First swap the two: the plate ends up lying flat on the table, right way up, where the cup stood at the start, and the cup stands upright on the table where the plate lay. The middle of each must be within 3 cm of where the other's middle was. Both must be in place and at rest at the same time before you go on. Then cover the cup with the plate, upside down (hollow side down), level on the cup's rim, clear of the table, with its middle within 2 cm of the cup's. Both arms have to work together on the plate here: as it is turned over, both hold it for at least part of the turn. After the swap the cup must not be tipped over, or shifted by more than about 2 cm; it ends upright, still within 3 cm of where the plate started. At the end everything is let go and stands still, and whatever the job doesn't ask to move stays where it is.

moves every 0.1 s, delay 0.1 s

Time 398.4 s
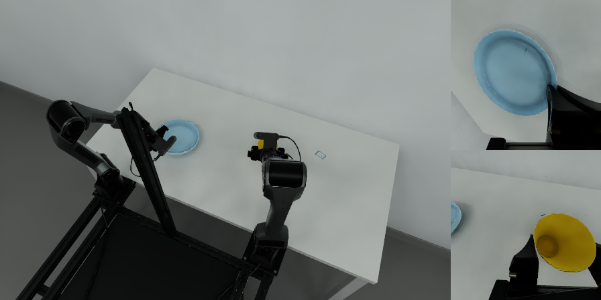C554 R537749430504566575600502493069 L434758439517595524442530424003

R464494512499489500490 L488470526504488497498
R459494514499488500490 L486469527504487497498
R471499509498492500490 L491475522504492497498
R470500506498492500490 L488475520504491497498
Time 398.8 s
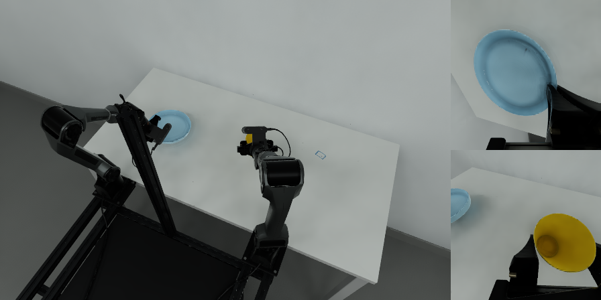C554 R526746435495565576600501505069 L428752445514595526454530416003

R465500506498491500490 L485472520504490498498
R458499507498489500490 L481468522504488498498
R470500505498492500490 L488474518505492498498
R470500504498492500490 L486473516505492498498
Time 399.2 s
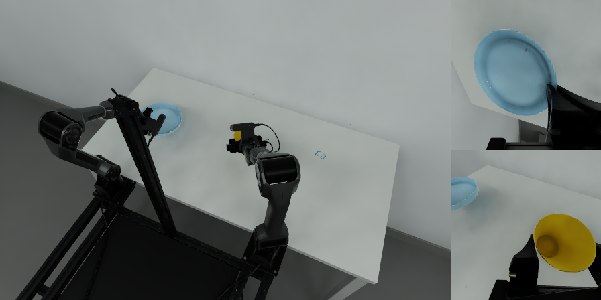C554 R514745438487565575599501516069 L422746449510596528466529411003

R465501505498492500490 L482471515505490498498
R458500506498490499490 L477467516505488498498
R470501504498492499490 L484474514505492498498
R471502506498493499490 L491479511505495498498
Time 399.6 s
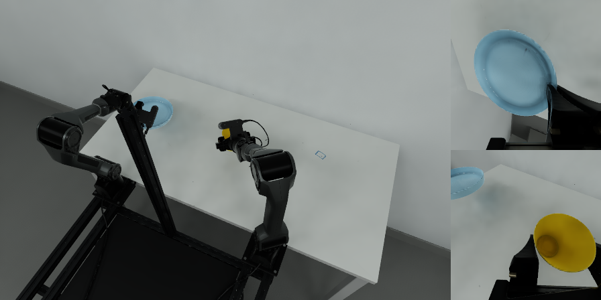C554 R503744440480565573597502525069 L415741452507596529477530407003

R467503508498493499490 L495482510505497499498
R460502510498491499490 L495482509505498499498
R471502506499494500490 L497483509505499498498
R472504507499494500490 L499485509505500498498
